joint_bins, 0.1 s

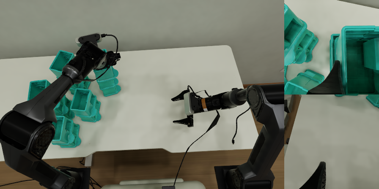R joints 3 123 -44 -96 -60 16, 278 -113 92, 0 86 -51, 100 0 0, 98. L joints -23 104 -86 26 54 -52, 438 196 250, 47 14 -87, 28 -96 -1, 69. Camera 25 8 852, 40 3 -91, -1 -100 -4

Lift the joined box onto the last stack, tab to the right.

128 128 128 128 128 128 254 130 129 128 127 126 130 169
